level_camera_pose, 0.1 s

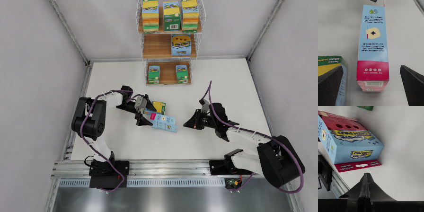R 110 854 369, -76 50 43, 61 76 21, 0. L -66 840 408, 95 24 -22, -22 -3 -97, 85. Camera 939, -3 87 49, 100 4 0
R527714342424550543561576521000 L483710352595524478478497403085

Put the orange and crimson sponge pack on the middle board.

L483714351595524478479494402086
